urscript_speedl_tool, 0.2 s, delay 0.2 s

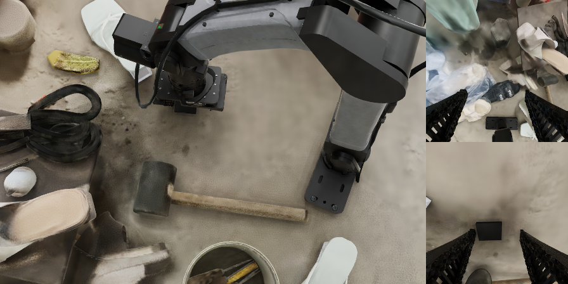R -28 744 278, 4 100 -1, 99 -4 -12, 74. L -208 449 -178, -44 88 19, 38 -1 92, 94. Camera 761, 1 97 26, 100 -1 0

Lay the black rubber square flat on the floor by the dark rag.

speedl(in_tool([0.004, -0.004, 0.000, 0.00, 0.01, 0.00]), a=5) # right
rq_move(53) # right
speedl(in_tool([0.000, 0.000, 0.000, 0.00, 0.00, 0.00]), a=5) # left
rq_move(0) # left
